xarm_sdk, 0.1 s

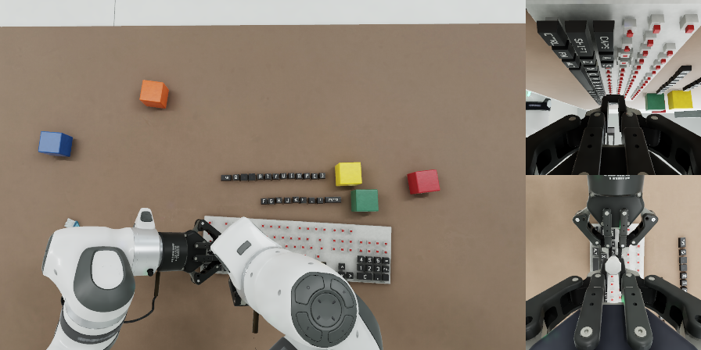R 376 65 182, 3 35 -94, 100 -7 0, 15. L 380 77 72, -5 -82 -56, 100 -7 0, 13. Camera 457 4 867, 11 0 -99, -1 -100 0
right.set_servo_cartesian([375.8, 65.3, 182.3, 179.9, -20.4, 86.1])
right.set_gripper_position(142)
left.set_servo_cartesian([380.3, 77.1, 72.1, 179.5, 55.7, 85.7])
left.set_gripper_position(129)

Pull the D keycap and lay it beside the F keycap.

right.set_servo_cartesian([370.4, 57.1, 189.8, 179.9, -20.0, 86.2])
right.set_gripper_position(0)
left.set_servo_cartesian([409.5, 90.8, 69.9, 180.5, 54.7, 87.5])
left.set_gripper_position(3)
